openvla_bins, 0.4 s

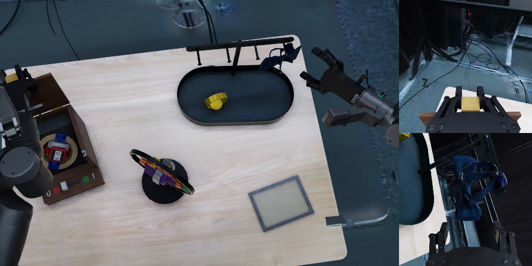R 266 -165 1105, -74 -60 30, 19 -62 -76, 70. L -377 -120 925, -35 -72 60, 93 -35 12, 24. Camera 1121, 0 -30 -95

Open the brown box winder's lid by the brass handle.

128 128 128 128 128 128 251 129 128 129 127 128 128 159
